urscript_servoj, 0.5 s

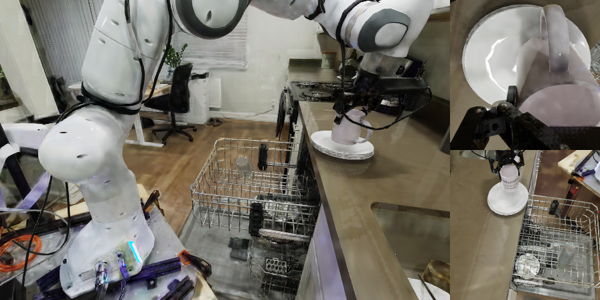R joints -27 30 9 -77 11 107 -90, 683 -189 343, 8 24 -97, -93 36 1, 83. Camera -31 -491 580, 53 72 -45, 81 -59 0
servoj([-0.4770, 0.5237, 0.1571, -1.3465, 0.1922, 1.8632, -1.5737])
rq_move(17)

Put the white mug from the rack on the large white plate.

servoj([-0.4336, 0.6073, 0.1600, -1.2295, 0.1774, 1.8484, -1.5144])
rq_move(132)
